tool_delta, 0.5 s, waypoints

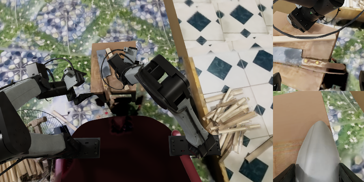R -24 811 374, 10 72 69, 99 2 -16, 51. L -208 679 208, 74 58 33, 41 -1 -91, 98. Camera 827, 1 97 25, 100 -1 0

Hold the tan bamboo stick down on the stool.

R513498485501502501515 L500500500500500500501
